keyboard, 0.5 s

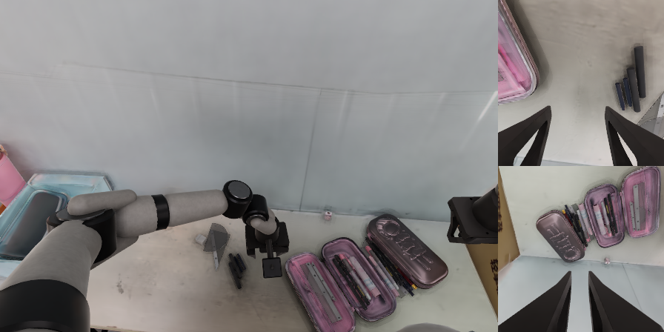R 366 472 291, -1 98 20, -100 -1 -1, 17. L 32 720 399, 0 100 -2, -100 0 -8, 56. Camera 792, -1 70 71, 100 2 0

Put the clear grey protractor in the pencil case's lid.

L> a61 w41 e8 z12
